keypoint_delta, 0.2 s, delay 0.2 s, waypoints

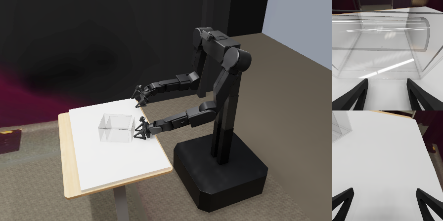R -226 1139 1773, -81 53 -24, -37 -14 92, 99. L -196 1195 1486, -92 38 6, 6 -3 100, 60. Base. Camera 1208, 0 56 83, 100 0 0

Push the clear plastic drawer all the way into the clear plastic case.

R500500500500501500500501500 L486499507500499504499499495 B500500500
